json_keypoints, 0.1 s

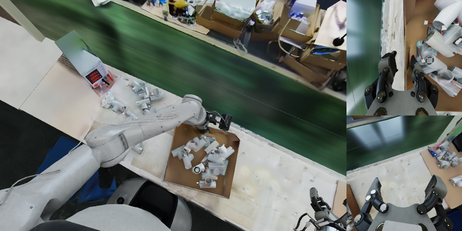R 398 -557 207, 75 -30 -59, -36 -93 1, 121. L 509 -74 67, 16 -45 -88, -98 -16 -10, 33. Camera 245 -6 916, 27 13 -95, 44 -90 0
{"right": {"points": [308.0, -521.2, 277.8, 423.5, -491.1, 206.5, 372.7, -622.2, 207.4]}, "left": {"points": [489.4, -20.2, 172.3, 483.2, -78.3, 64.2, 534.8, -69.8, 69.5]}}

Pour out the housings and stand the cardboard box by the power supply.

{"right": {"points": [307.9, -521.4, 277.7, 423.4, -491.2, 206.4, 372.6, -622.3, 207.2]}, "left": {"points": [490.3, -17.6, 163.7, 484.6, -75.0, 55.3, 535.4, -66.6, 60.6]}}
